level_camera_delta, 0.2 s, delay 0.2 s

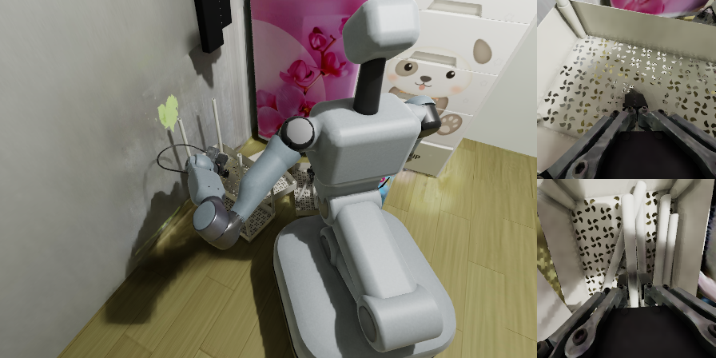R 255 1253 1116, -1 99 10, 100 1 1, 15. L -192 1009 949, 22 77 60, 93 1 -37, 0. Camera 1299, 0 74 67, 100 0 0

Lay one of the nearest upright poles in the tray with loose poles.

R501504498500500500485 L499509493497499500500
